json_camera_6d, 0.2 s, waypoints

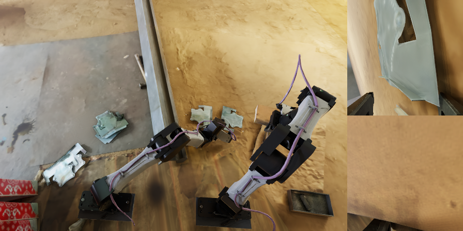R 379 60 825, -24 39 89, 90 43 5, 25. L 258 49 1159, 52 -30 80, -34 78 52, 52. Camera 1023, 0 -53 -85
{"right": {"position": [0.379, 0.060, 0.825], "rotation": [0.359, -0.818, 0.450, 0.903, 0.426, 0.054], "gripper": 0.025}, "left": {"position": [0.258, 0.049, 1.159], "rotation": [0.784, 0.541, -0.305, -0.340, 0.785, 0.518], "gripper": 0.052}}

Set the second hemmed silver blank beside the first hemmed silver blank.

{"right": {"position": [0.380, 0.060, 0.825], "rotation": [0.369, -0.815, 0.447, 0.899, 0.435, 0.051], "gripper": 0.000}, "left": {"position": [0.249, 0.051, 1.142], "rotation": [0.783, 0.547, -0.297, -0.345, 0.779, 0.524], "gripper": 0.052}}
